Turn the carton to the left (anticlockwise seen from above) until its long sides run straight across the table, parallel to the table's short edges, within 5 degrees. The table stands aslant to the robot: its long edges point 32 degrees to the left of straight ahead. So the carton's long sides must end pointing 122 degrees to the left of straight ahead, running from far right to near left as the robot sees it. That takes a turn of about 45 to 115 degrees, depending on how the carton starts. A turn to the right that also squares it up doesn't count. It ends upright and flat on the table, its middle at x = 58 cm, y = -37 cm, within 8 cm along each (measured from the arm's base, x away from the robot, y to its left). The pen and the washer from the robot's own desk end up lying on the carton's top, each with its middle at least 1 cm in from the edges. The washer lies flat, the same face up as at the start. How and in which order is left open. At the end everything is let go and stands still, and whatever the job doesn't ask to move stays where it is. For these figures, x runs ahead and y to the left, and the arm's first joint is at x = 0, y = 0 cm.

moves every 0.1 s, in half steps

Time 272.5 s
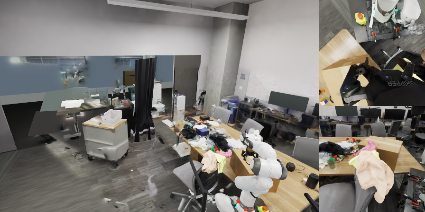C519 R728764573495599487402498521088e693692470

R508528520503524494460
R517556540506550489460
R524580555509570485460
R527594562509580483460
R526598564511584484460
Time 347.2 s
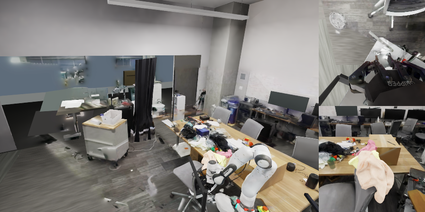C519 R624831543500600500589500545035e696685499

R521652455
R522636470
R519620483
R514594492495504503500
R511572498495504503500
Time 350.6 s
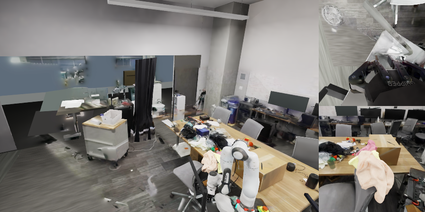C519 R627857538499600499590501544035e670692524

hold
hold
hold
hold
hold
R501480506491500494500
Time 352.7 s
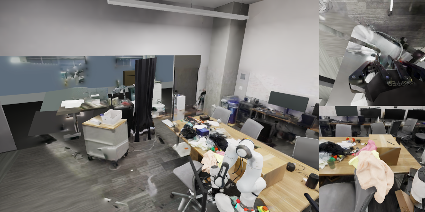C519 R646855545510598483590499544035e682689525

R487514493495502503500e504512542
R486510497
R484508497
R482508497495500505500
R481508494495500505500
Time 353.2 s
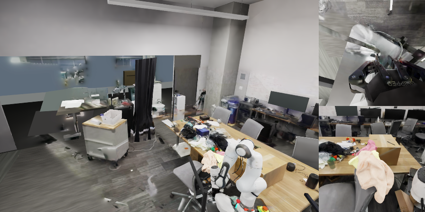C519 R647856545510598482590498544035e682689527

R483508495495500505500
R482506497495500505500
R482506497495500505500
R482506497495500505500
R482506497495500505500
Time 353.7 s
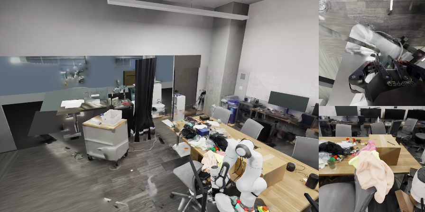C519 R647856545510598482590499544035e682689527

R482506497495500505500
R482506497
R484506497
R484506499
R484504499
R486504499
R486504499
R486504499
R486504499
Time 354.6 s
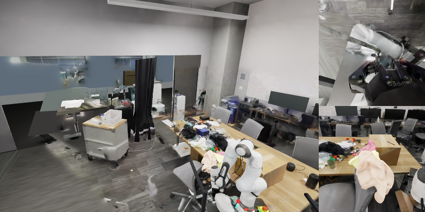C519 R647856544510598482590499543035e682690528

R486504499
R486504499
R488504500
R492502500
R496502499
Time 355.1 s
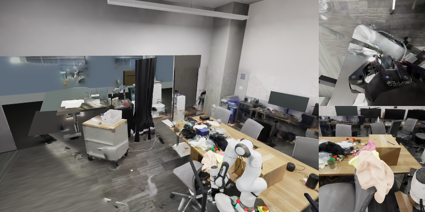C519 R645857544508598480590501543035e682690530

hold
hold
hold
hold
R496504497
R495508495
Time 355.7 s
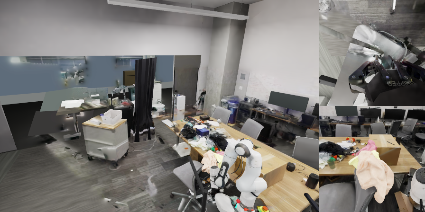C519 R645857544508598480590502544035e682690531

R495508495
R497508495
R496506497
hold
hold
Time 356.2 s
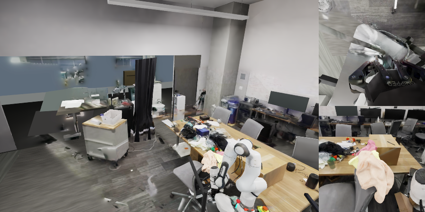C519 R644858543507598479590503543035e682691533

R500504500
R500506500
R500508500
R500508500
R498508500
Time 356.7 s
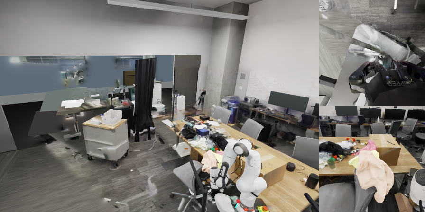C519 R644859543507598480590502544035e682692534

R498508500e506508523
R498508500e507510526
R500500500500500500500
R500500500500500500500
hold
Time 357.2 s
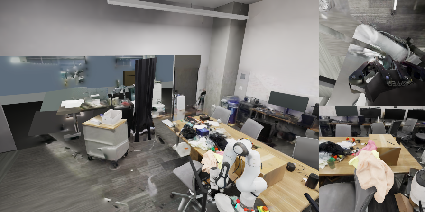C519 R644859543508598480589502545036e683692535

hold
hold
Re493498495
R500502500
Re504504511
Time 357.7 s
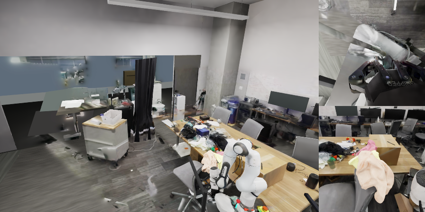C519 R644859543508598481589502546036e683692535

R500500500
hold
hold
hold
hold
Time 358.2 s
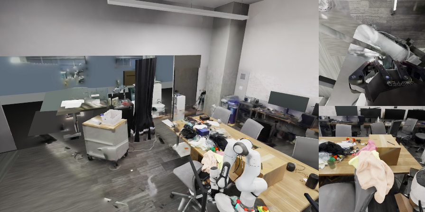C519 R644859544508598481589502545036e683692536

Re493498493
R500500500
R500498502e506500503
R500498502500498500490e506500503
R500498502500498500490
R504500501500500498493
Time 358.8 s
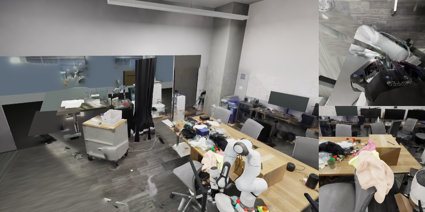C519 R644859544507598481589502546025e684692537

hold
hold
hold
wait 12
R502502498
R502504498
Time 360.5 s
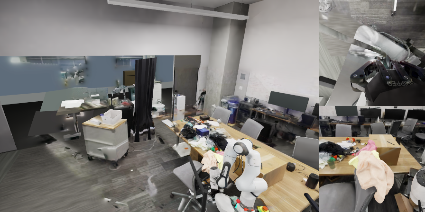C519 R644859544508598481589502545025e684692537

R502506498
R502506498
R500500500
R500500500500500500500
R500498500
R500496500
R502494498
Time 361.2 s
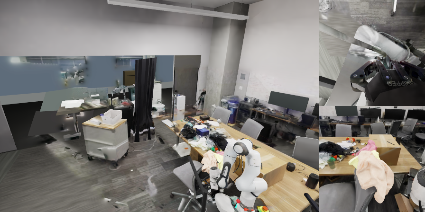C519 R644859544508598482589501546025e684692537

R502494498
R502494500
R504496501
R506496501
R506496501
R506496499
R506496499
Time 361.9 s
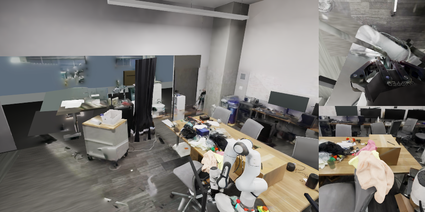C519 R643859544508598482589502546025e684692537

R506496499500500500475
R506496499500500500475
R506496499500500500479
R510498500500502498486
R514500501
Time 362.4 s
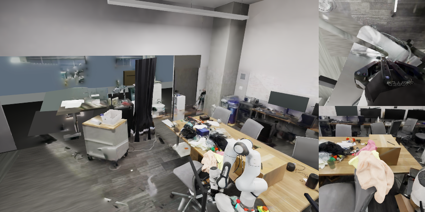C519 R642858544507598482589502546000e684692536

R513500498
R511498498
R511498496
R509498496
R509498496
R509498498
R509498498
R509498498
R509498498
R509498498
R509498498
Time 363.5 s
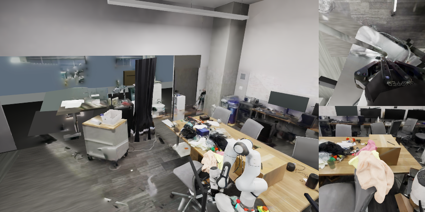C519 R643858544507598482589502545000e684692536

R509498498
R509498498
R506498499
R504498501
hold
